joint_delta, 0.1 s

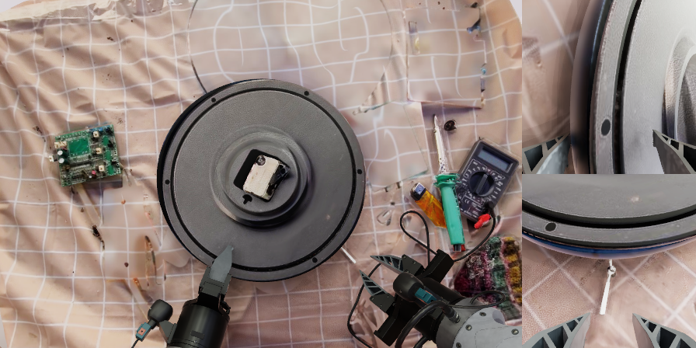R joints -90 -54 32 -58 22 -9 10, 251 -157 47, 41 49 -77, 77 -64 0, 25. L joints 100 -93 -73 -33 -85 -4 -31, 259 51 30, 78 -26 -57, 54 -19 82, 50. Camera 302 -5 741, 13 1 -99, 0 -100 -1

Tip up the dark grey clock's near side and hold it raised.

R500500500500500500500499 L512503500477500504515460
